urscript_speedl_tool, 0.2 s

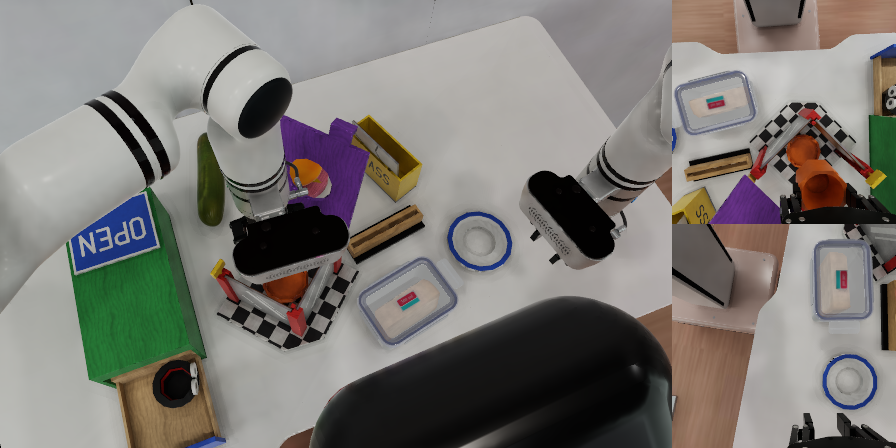R 282 633 259, 0 100 0, -52 0 85, 33. L -77 596 249, -2 100 5, -95 -1 -30, 52. Camera 767, 0 91 41, 100 0 0

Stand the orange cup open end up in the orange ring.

speedl(in_tool([0.000, 0.000, 0.000, 0.00, 0.00, 0.00]), a=5) # right
rq_move(117) # right
speedl(in_tool([0.004, 0.000, 0.037, 0.00, 0.00, 0.00]), a=5) # left
rq_move(95) # left
